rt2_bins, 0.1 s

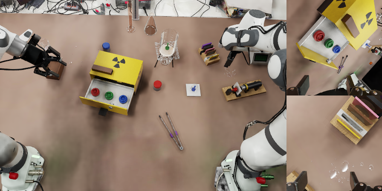R 553 -524 116, -2 -1 -100, 89 -46 -2, 73. L 371 341 272, -14 -75 -64, 54 -60 59, 65. Camera -198 -30 1184, 44 -1 -90, 2 -100 2

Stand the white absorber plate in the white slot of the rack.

0 118 122 129 128 128 142 42 128 128 128 128 128 128 69
